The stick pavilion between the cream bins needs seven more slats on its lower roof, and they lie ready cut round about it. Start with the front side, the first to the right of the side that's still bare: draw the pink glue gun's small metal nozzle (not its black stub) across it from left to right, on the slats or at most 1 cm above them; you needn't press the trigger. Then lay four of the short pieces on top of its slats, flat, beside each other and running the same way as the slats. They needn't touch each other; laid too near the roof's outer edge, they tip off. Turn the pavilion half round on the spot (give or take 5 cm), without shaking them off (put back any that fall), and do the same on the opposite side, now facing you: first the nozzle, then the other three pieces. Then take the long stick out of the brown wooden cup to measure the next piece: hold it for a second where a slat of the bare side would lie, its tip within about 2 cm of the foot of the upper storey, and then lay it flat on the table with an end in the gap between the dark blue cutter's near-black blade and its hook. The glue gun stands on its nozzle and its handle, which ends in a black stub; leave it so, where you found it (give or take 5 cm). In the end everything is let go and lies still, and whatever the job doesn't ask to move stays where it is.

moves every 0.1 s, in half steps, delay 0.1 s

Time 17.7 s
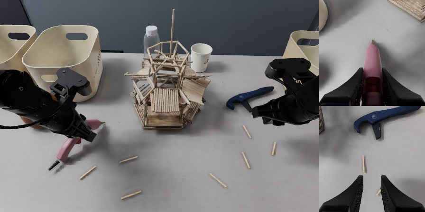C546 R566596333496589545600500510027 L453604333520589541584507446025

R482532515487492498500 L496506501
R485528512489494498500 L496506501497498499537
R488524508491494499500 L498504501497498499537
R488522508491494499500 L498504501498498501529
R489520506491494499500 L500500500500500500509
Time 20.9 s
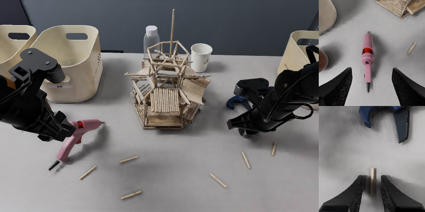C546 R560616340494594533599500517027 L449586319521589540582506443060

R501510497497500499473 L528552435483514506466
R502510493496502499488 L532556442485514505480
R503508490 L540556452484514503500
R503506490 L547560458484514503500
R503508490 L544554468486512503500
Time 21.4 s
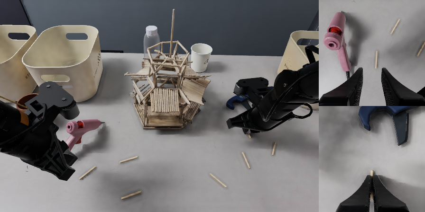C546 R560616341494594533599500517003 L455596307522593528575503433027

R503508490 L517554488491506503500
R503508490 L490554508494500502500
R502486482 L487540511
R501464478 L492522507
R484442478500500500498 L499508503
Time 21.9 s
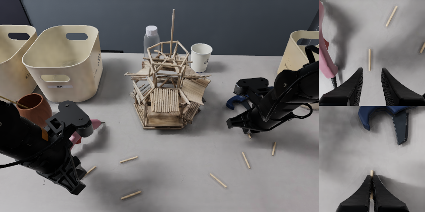C546 R560616340495595532599500516003 L457606306521595523571501430027

R466424487507502502498 L499506498
R463430496509502501498 L499506498
R458428500510504503498 L499506498
R450422503511506502498 L499504498
R446418502514506504498
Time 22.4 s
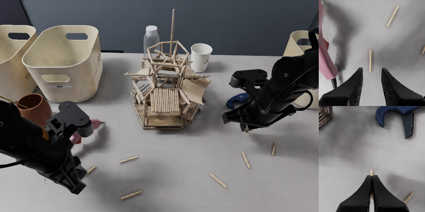C546 R554606336495595531599501515003 L457607306521595523572501430027

R443416501514506504498
R444416499514506504498
R446418498513506502498
R444418499513506502498
R444416497514506504498
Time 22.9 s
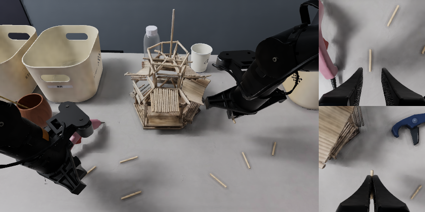C546 R542593335496593536599500512003 L457607306521595522572500431027

R444418497514506504498
R435430497514506504498
R426442501512506504498
R424452501512506504498
R423472504510506503498
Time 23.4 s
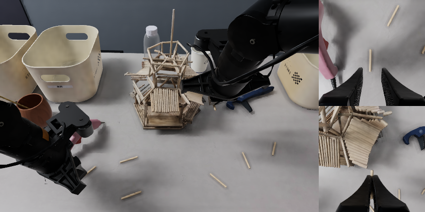C546 R528581334496591542600500508003 L457607306521595522572500431027

R421488505508506504498
R421494505508506504498
R424500514507506502498
R433502522507506502498
R445502526507506502498
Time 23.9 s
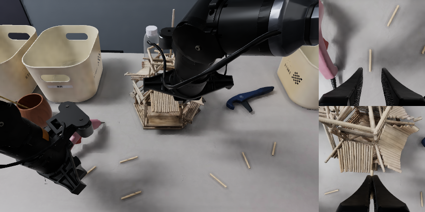C546 R511581335497589545600501505003 L457607306521595522572500431027

R457500522507504502498
R470496517507502502498
R476494517507502502498
R480492516507502502498
R482492515507502502498
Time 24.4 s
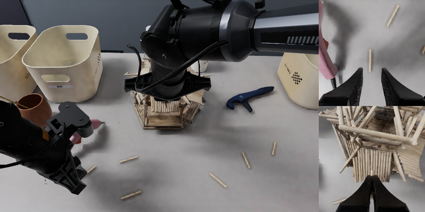C546 R503584339499589546600500502003 L457607306521595522572500431027

R484492514
R484492514
R486492514
R486490514
R489488510
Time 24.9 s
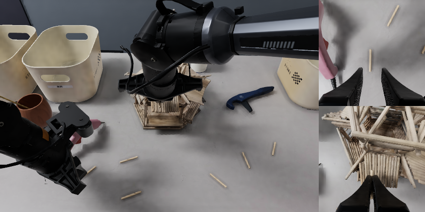C546 R500586341499588547600500502003 L457607306521595522572500431027

R493486509
R496486506
R498484505
R499484504
R499484504
R499486504
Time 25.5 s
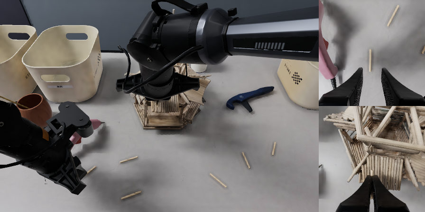C546 R499586342499588548600500502003 L457607306521595522572500431027

R499486503
R499488503
R498490501
R500492500
R500496500
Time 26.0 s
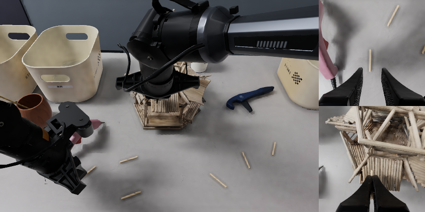C546 R499585342499587549600500502003 L457607306521595522572500431027

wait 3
R500508506
R500514511
R498518513502500499498
R496522514
R498522513
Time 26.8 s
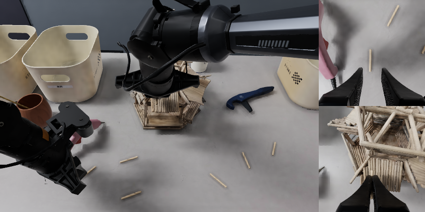C546 R499585343498587550600501502003 L457607306521595522572500431027

R500526511
R502528512
R504528511
R505524509
R504522505
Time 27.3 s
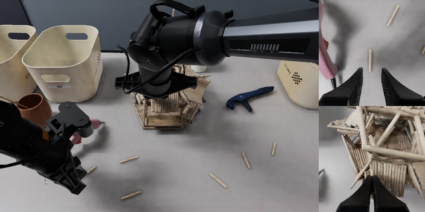C546 R498587344498586551600501502003 L457607306521595522572500431027

R505522502
R505520502
R505520502
R505518502
R504512501
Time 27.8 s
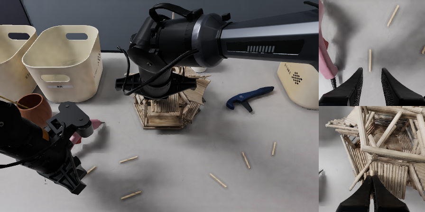C546 R498588345498586550600501502003 L457607306521595522572500431027

R503506501
hold
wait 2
R500500500500500500514 L505520507
R500500500500500500508 L507540514501498502500
L509550518
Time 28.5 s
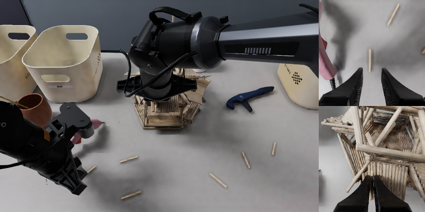C546 R498589345499587550600500502009 L457609306521595521572500431027

L511550519
R501486497 L512538515
R502472493 L511526513
R504460482 L509512507
R504446471 L505510502
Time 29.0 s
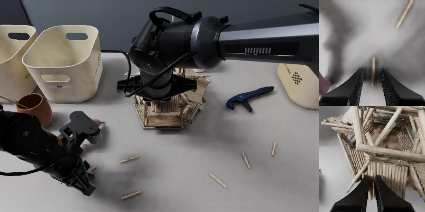C546 R499589345499587550600500502011 L458616309520595523573501432027

R523448456498492501500 L503510497498502501474
R544462444494482500500 L502510495498502501474
R540480452493482498500 L501510491496500501489
R529494445491476499515 L499510490
R525504434491472499516 L499510490
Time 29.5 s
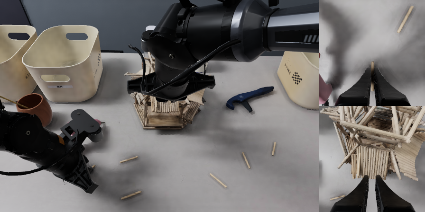C546 R506583336497588547600498509014 L459616311521594525573501432003

R517504441492474501508 L499510490
R526512446492474501500 L499510490
R538520451491470499500 L499510490
R540520456493472498500 L499510490
R540526456491472499500 L497492486
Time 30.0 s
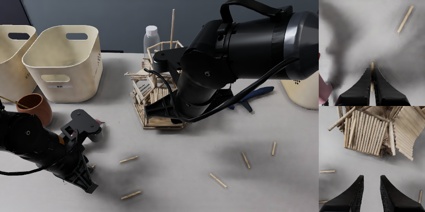C546 R513587325492592539596497527025 L459616311521594525573501432003

R539532454492470501500 L494474483
R532528459494472500500 L494468483
R536530458494472500500 L510452503502494499499
R542530456494470500500 L530438525507486495499
R542528457494472500500 L539434537509482495499
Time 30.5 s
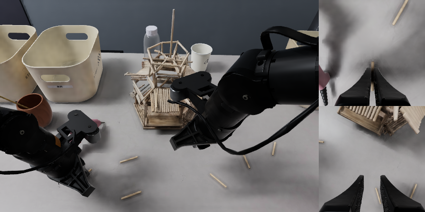C546 R523595316488595530589497546025 L459613307519596521575499434003

R538530457494472500500 L544428542511478494499
R534530458494474500500 L549426542511476494499
R534532458494472500500 L553424543511474494499
R530526464496476501500 L554422545511472494499
R527520469498480501500 L554424545511470494499
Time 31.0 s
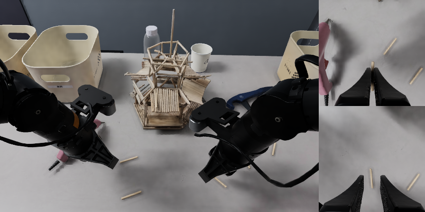C546 R532603306485597521578498562025 L469601314518594528584500446003

R522516473498484501500 L553428543509470495499
R513508483499490503500 L555428540509470497499
R504500492501494504500 L555426540511470496499
R496494499 L552424539511470496499
R494492502 L557434546513468495499
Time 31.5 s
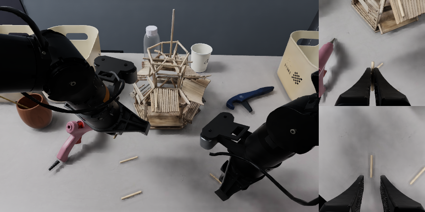C546 R536607302484597517572499569025 L480589322513593535593500464003

R496494501 L560444551513468495499
R496494501 L559454551511470496499
R496496501 L557470552511470496499
L550482552512474498499
L543488549512476498499
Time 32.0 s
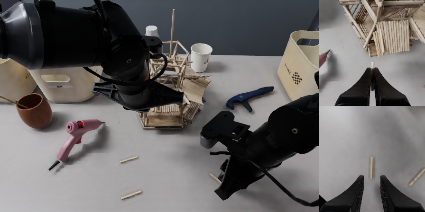C546 R536606302483597518572500569025 L493584331506591542599501484003

L534488543510480499499
L524484532509486497499
L518482527509490497499
L516482526509490497499
L513482525509492497499
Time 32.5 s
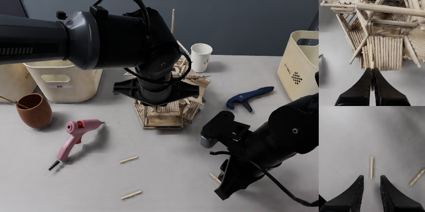C546 R536606302483597518572500569025 L499587337501590545600501495003

L512482523509492497499
L510480522508492497499
L511480524508494497499
L510480522508494497499
L507478519508494497499
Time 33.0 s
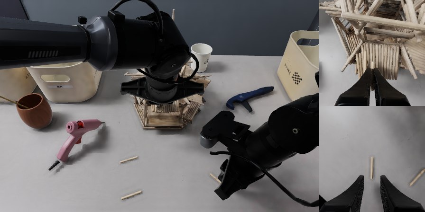C546 R536606302483597518572500569025 L501588340499589546600501499003

L503476516508496497499
L502474512508498497499
L501474510508498497499
L501474510508498497499
L501474510508498497499
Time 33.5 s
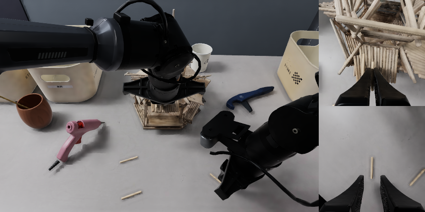C546 R536606302483597518572500569025 L502589341498589546600501501003

L501476508506500498499
L501482504
L501488502
L500492500
L500496500
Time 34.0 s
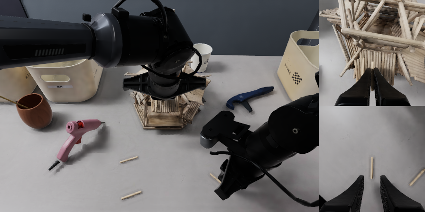C546 R536606302483597518572500569025 L502586342499588548600501502003

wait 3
L501506504
L501512508
L501516510
L500522513
L500522513
L502522512
L501524515
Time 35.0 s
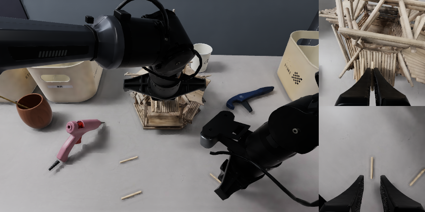C546 R536606302483597518572500569025 L502587343498588548600501501003

L500522513
L500520511
L498518507
L498516507
L498516505
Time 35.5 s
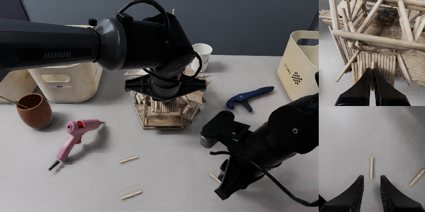C546 R536606302483597518572500569025 L503588344499587549600501501003

L498516505
L497514503
L497508503
L498504501
hold
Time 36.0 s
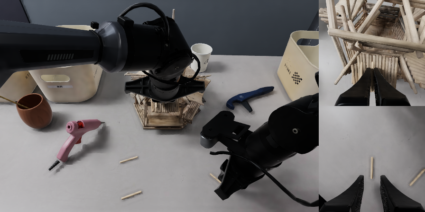C546 R536606302483597518572500569025 L502590344499587549600501501003

hold
L500502500500500500514
L500502500500500500508
hold
hold
hold
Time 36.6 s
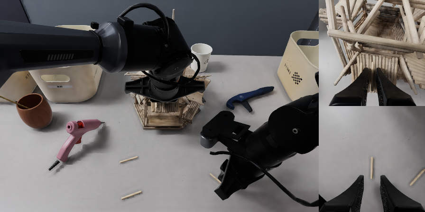C546 R536606302483597518572500569025 L502590345499587549600501501010

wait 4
R497520503 L499488496
R492540507 L500474494
R490554508 L498460482500502500500
R490558508 L498446471500504500500
R492546507 L489448462497516499500
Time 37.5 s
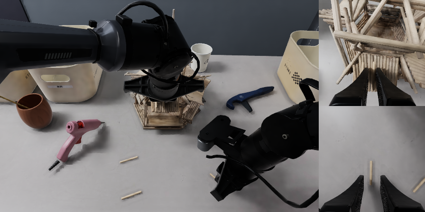C546 R535612304482597519573500569025 L502588344498587549600501502010

R493536505 L481460454494528500500
R496522501 L471474449492540503500
R499514498 L469480449494546500500
R501510496497500497475 L467486454496548499517
R501508496497500497475 L468492458496548499517
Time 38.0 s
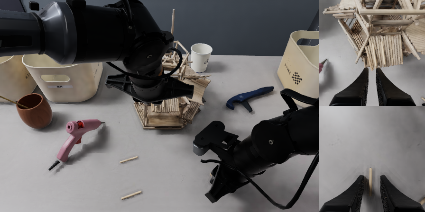C546 R534616305482596520573500569018 L495583335506590544598503481014

R501508496497500497489 L471502459496548499508
R502508495 L471510461497548499500
R502508495 L474518463497548497500
R501508496 L475524464499548496500
R504482494497502499498 L474524463499548498500
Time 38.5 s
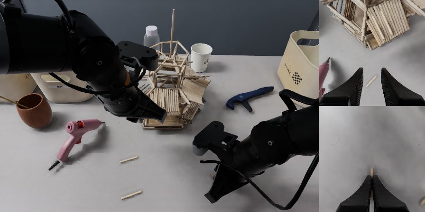C546 R534616305482596520573499569003 L487587327517592535587503450026

R506458492 L473524461499548498500
R490438508499512503498 L478520463501544497500
R470424530505520507498 L482518468501540497500
R462424543507526508498 L486514473503534497500
R457424547510528509498 L486512478503530497500
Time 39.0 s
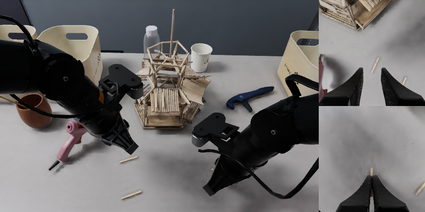C546 R532609306484597518577501563003 L480595318525593526568502426026

R455424546509530507498 L486512478502530495500
R451422547510530509498 L485512476502530495500
R464438536507522508498 L492504484502522495500
R468440535506524506498 L492506484503522497500
R466436535506526506498 L490508482503524497500
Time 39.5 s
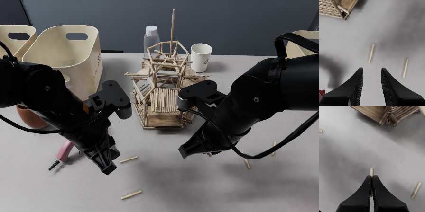C546 R524597315484595526588501548003 L475599313530594519552501415026

R460428542506532506498 L486514478501528497500
R472446529504522505498 L492506484503520497500
R470454536506524504498 L496502489503516497500
R463456545506526504498 L497502491502514495500
R457452553508530506498 L496502489502516495500
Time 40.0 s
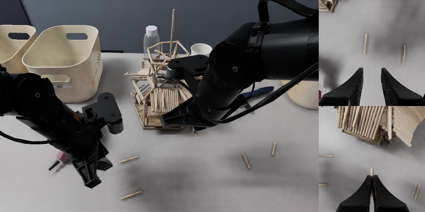C546 R517588322487594531595503532003 L472603309531594514539501408026

R464460561508532506498 L500498494502510495500
R475472562508530504498 L504494499503506497500
R482480557507528502498 L507490502
R487482547507524502498 L507490502
R488486538506518500498 L507490502
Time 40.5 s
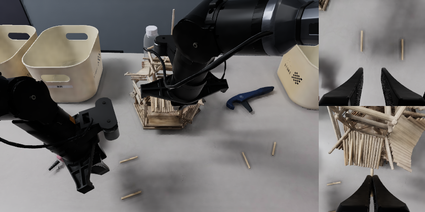C546 R510584334493593537599503512003 L471604308533594512534501406026

R490488531508512499498 L507490502
R490490525508508499498 L505492502
R490490520508508499498 L505494502
R490490519508506499498 L505496502
R490488519506506500498 L503496501
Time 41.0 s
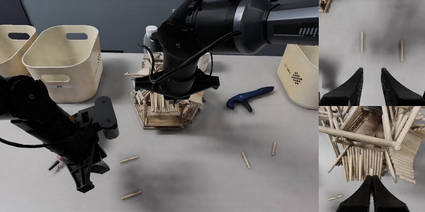C546 R508586339497591540600501504003 L471603308533593513534501406026

R491488518506506500498
R493488515506506500498
R495486510506504500498
R498484505
R499482504
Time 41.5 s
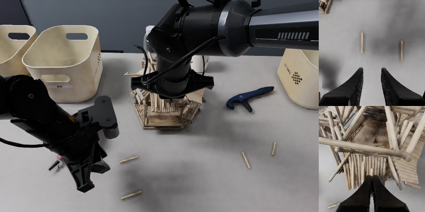C546 R506587342500591542600500501003 L471603308534593513534501406026

R499480503
R499480503
R499482503
R499484503
R499486503
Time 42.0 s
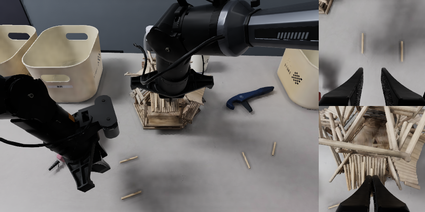C546 R506586342500590543600499501003 L471603308534593514534501406026

R499488503
R500490500
R500492500
hold
hold
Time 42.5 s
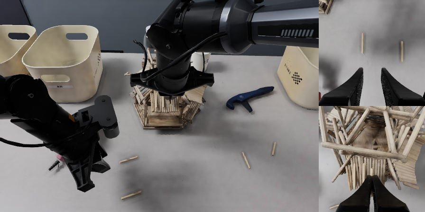C546 R506585342500590544600500501003 L471603308534593514534501406026

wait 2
R499508504
R499514509
R498518513
R496522514
R496522514
R496524514
R498526513
R500524513
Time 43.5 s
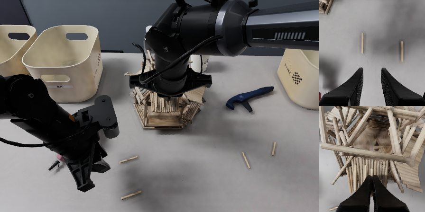C546 R505586343499590544600500501003 L471603308534593514534501406026

R502520512
R503518509
R503516508
R503516508
R502516506
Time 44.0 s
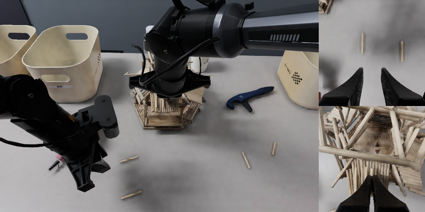C546 R505588344499590544600500502003 L471603308534593514534501406026

R502512506
R503508503
R503504501
hold
hold
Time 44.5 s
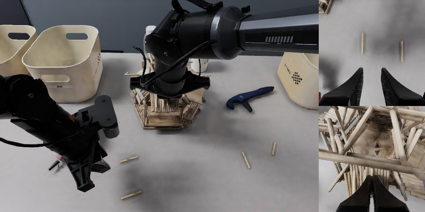C546 R505589345499590544600500501003 L471603308534593514534501406026

hold
R501502497498500501514
R501502497498500501508
hold
hold
hold
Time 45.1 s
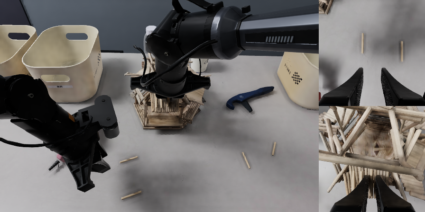C546 R505589345499590544600500501011 L471603308534593514534501406026

hold
hold
hold
hold
R499486498
R501474496
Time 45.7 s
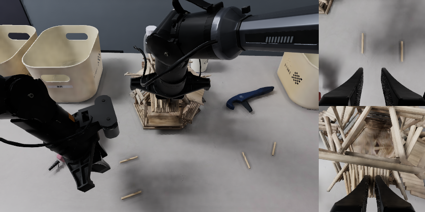C546 R505590344499590543600501501011 L471603308534593514534501406026

R503458484
R502442476502498499500
R515426478506486504500
R529418481509476507500
R548434491510468509530 L511506513
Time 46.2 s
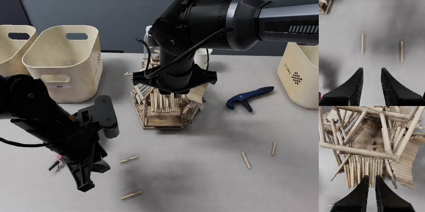C546 R508582341498590543600501504011 L471603308534593514534501406026

R568452506510466509530 L521512524
R565466509509470507516 L525516527
R563466511511468507500 L528520530
R564460513513466508500 L530520536
R553462513513470508500 L527518533
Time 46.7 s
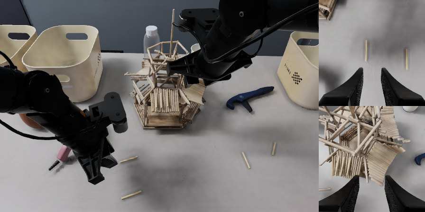C546 R522574342483588545597505526039 L475605312534593513534500406026

R555462512513470508500 L516512522
R562462512513468508500 L508508510
R553466511513472506500 L506506504
R548468509513474506500 L504506505
R544472504511478507500 L504506505
